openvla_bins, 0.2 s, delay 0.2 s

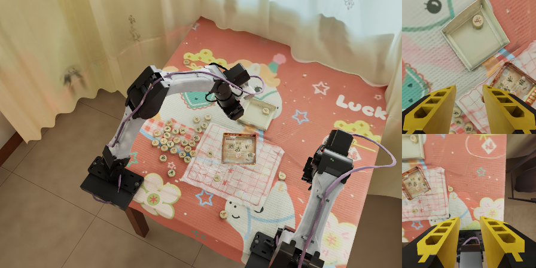R 341 130 1087, 15 24 96, 89 38 -24, 34. L 120 -87 1391, 31 38 87, 50 72 -49, 44. Camera 1223, 0 -52 -85

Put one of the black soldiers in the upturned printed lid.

128 128 128 128 128 128 92 100 139 130 121 111 123 119
